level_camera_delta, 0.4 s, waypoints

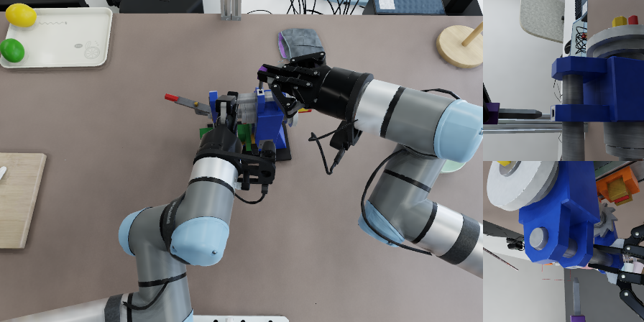R 51 460 331, -79 34 50, -54 -2 -84, 13. L -9 543 325, 15 32 94, 3 94 -33, 20. Camera 774, 1 94 34, 100 -1 0

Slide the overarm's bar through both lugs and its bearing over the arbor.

R500500500500500500488 L502500501500500500480
